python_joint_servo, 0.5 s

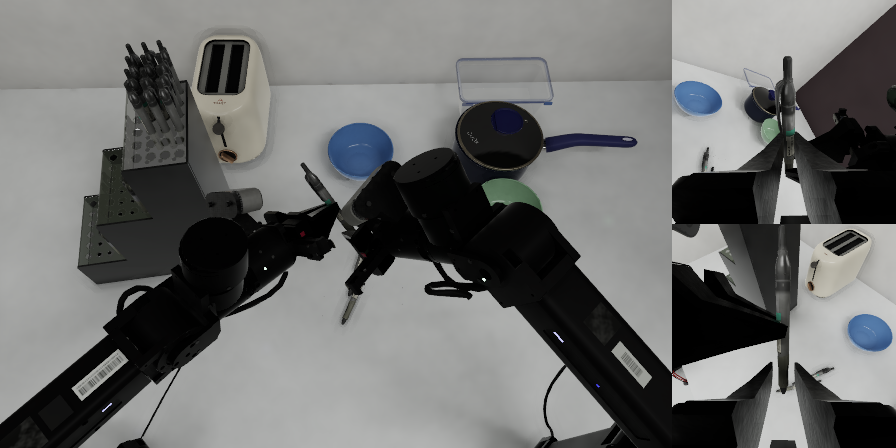R joints 42 88 107 -62 -8 -6, 289 -17 301, 39 60 -70, 79 -60 -7, 21. L joints -43 70 67 -9 2 -43, 303 14 327, 68 -69 -24, -39 -62 69, 9. Camera 0 0 902, 44 1 -90, 0 -100 -1
right.servo_j([0.735, 1.538, 1.861, -1.083, -0.146, -0.106])
right.gripper.move(0.021)
left.servo_j([-0.751, 1.221, 1.163, -0.156, 0.036, -0.757])
left.gripper.move(0.009)

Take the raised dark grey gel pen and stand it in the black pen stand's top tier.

right.servo_j([0.728, 1.528, 1.894, -1.179, -0.146, -0.032])
right.gripper.move(0.022)
left.servo_j([-0.664, 1.238, 1.317, -0.298, 0.112, -0.648])
left.gripper.move(0.000)
